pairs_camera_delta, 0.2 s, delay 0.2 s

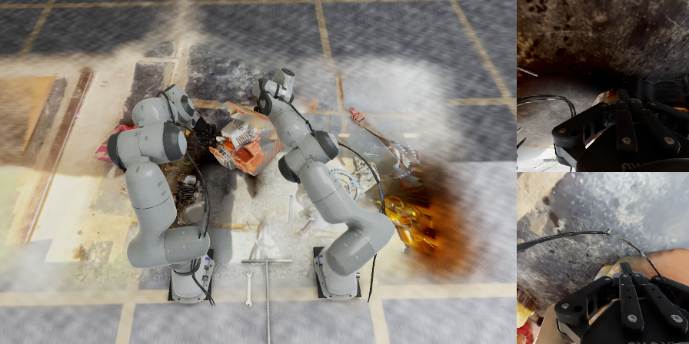R 1 -256 1463, -38 55 74, 76 64 -8, 0. L -224 -145 1378, 45 61 65, 71 -69 15, 0. Camera 1232, -1 -46 -89

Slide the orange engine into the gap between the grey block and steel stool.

R: position x=-6 y=+9 z=-4 rotation rx=-0.7 ry=-0.2 rz=-0.2 | L: position x=+10 y=+9 z=-6 rotation rx=-0.7 ry=+0.3 rz=+0.1
